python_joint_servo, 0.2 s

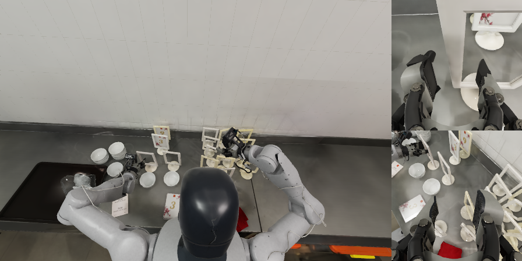R joints 8 -33 42 -113 12 7 67, 428 -100 475, 53 71 -46, 80 -60 0, 51. L joints 151 26 -111 -97 -22 10 36, 543 413 114, 95 -9 -31, -9 -100 3, 51. Camera -60 35 1157, 65 -1 -76, 3 -100 3
right.servo_j([0.143, -0.570, 0.728, -1.977, 0.216, 0.124, 1.161])
right.gripper.move(0.051)
left.servo_j([2.641, 0.445, -1.937, -1.694, -0.380, 0.168, 0.631])
left.gripper.move(0.051)

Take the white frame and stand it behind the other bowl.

right.gripper.move(0.052)
left.servo_j([2.439, 0.284, -1.812, -1.829, -0.250, 0.217, 0.549])
left.gripper.move(0.052)
